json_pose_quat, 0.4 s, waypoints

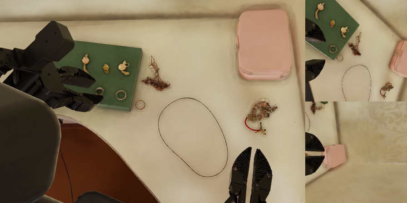R 257 -220 200, 95 16 -28, 16 -99 -3, 8. L 298 117 119, 39 -37 -84, -67 -74 2, 35. Camera 68 -185 870, 31 22 -93, 38 -92 -9
{"right": {"position": [0.257, -0.220, 0.200], "rotation": [0.057, -0.798, -0.056, -0.597], "gripper": 0.008}, "left": {"position": [0.298, 0.117, 0.119], "rotation": [0.108, 0.897, -0.340, 0.260], "gripper": 0.035}}

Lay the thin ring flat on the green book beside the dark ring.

{"right": {"gripper": 0.007}, "left": {"position": [0.328, 0.069, 0.091], "rotation": [0.056, 0.866, -0.487, 0.101], "gripper": 0.036}}
